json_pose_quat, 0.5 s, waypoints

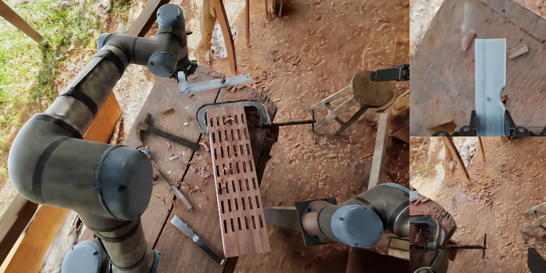R 369 -464 425, 48 0 -88, -2 -100 -2, 88. L 625 71 121, 0 0 -100, 6 -100 0, 32. Camera 113 40 897, 30 -4 -95, -13 -99 0
{"right": {"position": [0.369, -0.464, 0.425], "rotation": [0.005, -0.968, 0.014, -0.250], "gripper": 0.088}, "left": {"position": [0.625, 0.071, 0.121], "rotation": [0.001, 1.000, 0.030, -0.002], "gripper": 0.032}}

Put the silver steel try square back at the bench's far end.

{"left": {"position": [0.624, 0.072, 0.070], "rotation": [0.001, 1.000, 0.030, -0.003], "gripper": 0.000}}
